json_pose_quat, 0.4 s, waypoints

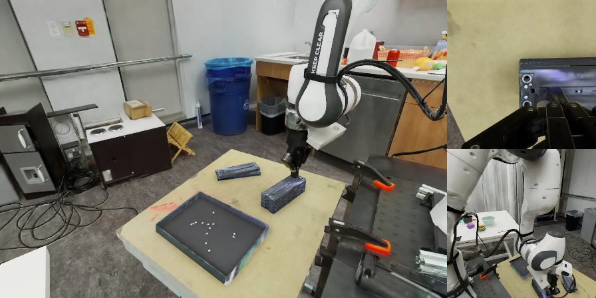R 379 -146 -38, -1 0 -100, 25 97 0, 4. Camera 180 489 398, 54 -70 -47, -81 -59 -4
{"arm": {"position": [0.379, -0.146, -0.038], "rotation": [0.003, -0.127, -0.992, 0.000], "gripper": 0.004}}

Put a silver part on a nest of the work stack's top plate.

{"arm": {"position": [0.379, -0.149, -0.041], "rotation": [-0.001, -0.128, -0.992, 0.000], "gripper": 0.000}}
